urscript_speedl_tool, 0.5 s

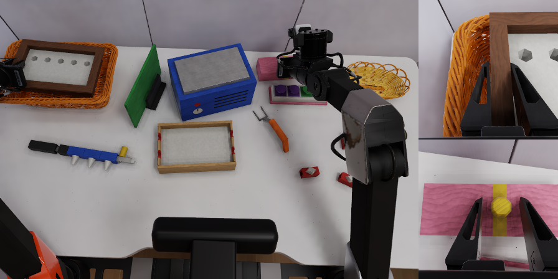R 235 694 557, -8 65 75, 99 0 11, 35. L -475 641 500, 4 48 88, 100 4 -7, 19. Camera 744, 2 91 41, 100 -2 0

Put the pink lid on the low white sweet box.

speedl(in_tool([0.000, -0.001, 0.000, 0.00, 0.00, 0.00]), a=5) # right
rq_move(255) # right
speedl(in_tool([-0.022, 0.000, 0.013, 0.00, 0.00, 0.00]), a=5) # left
rq_move(255) # left
